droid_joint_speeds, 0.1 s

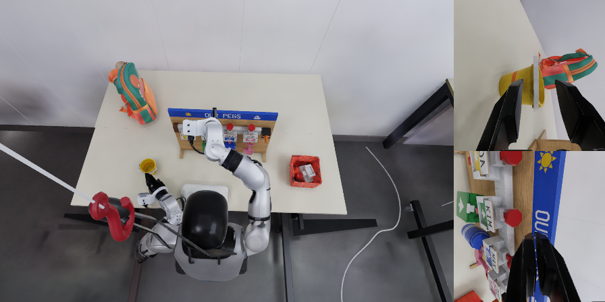R joints -137 -25 80 32 21 57 62, 387 34 328, 69 18 -71, 71 2 70, 0. L joints -6 31 -31 -14 -68 -75 51, 261 301 73, 70 69 -16, 32 -10 94, 31. Camera -107 -45 1069, 46 1 -89, 4 -100 1

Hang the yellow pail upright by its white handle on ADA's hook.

[0.00, 0.00, 0.00, 0.00, 0.00, 0.00, 0.00, 1.00, -0.01, -0.07, 0.21, 0.04, -0.35, 0.19, -0.35, 0.62]
